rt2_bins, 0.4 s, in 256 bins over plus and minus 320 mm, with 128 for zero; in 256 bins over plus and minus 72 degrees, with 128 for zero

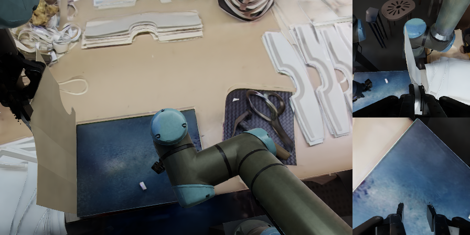R 291 -40 71, 0 0 -100, -65 76 0, 39. L 334 203 466, -44 3 -90, 8 100 0, 9. Camera 114 -23 899, 35 -6 -94, -18 -98 0

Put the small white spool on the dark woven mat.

0 117 149 128 128 128 115 143 128 128 128 128 128 128 255
